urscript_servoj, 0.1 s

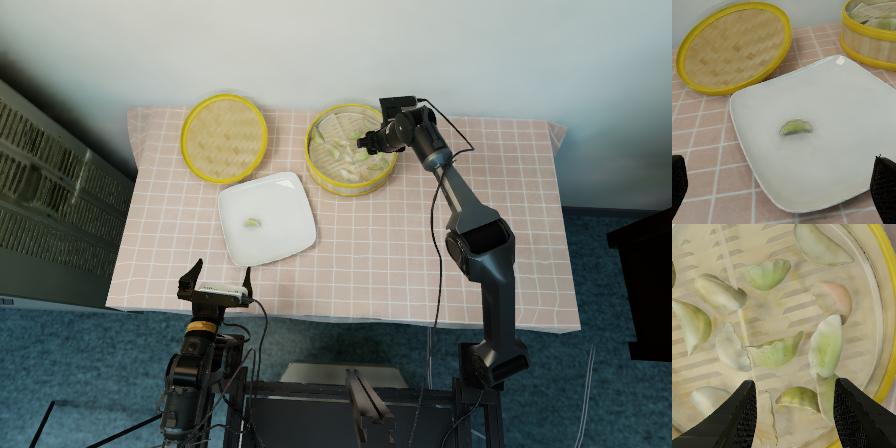R joints 24 133 -125 5 63 11, 504 -51 122, 32 23 -92, 24 -96 -16, 42. L joints -4 -1 0 2 26 5, 172 290 138, 92 -2 -38, -8 -99 -15, 99. Camera 26 34 917, 32 1 -95, 4 -100 0
servoj([0.4241, 2.3214, -2.1826, 0.0879, 1.1011, 0.1855]) # right
rq_move(148) # right
servoj([-0.0677, -0.0110, 0.0054, 0.0324, 0.4513, 0.0813]) # left
rq_move(0) # left

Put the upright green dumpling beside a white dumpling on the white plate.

servoj([0.3934, 2.3336, -2.1985, 0.0814, 1.1225, 0.1750]) # right
